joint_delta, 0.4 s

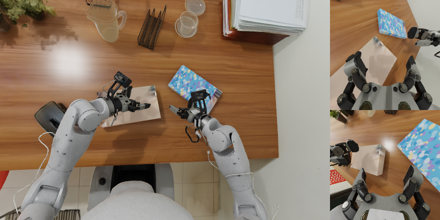R joints -91 -47 81 -118 -24 7 46, 408 -175 135, 58 55 -61, 31 -83 -46, 111. L joints 74 -78 -69 -99 38 -10 -57, 424 -2 138, 36 -77 -52, -55 -63 55, 111. Camera 303 16 921, 9 -16 -98, 3 -99 16

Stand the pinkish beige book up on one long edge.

R664452404584527511617499 L542543427444456578440499
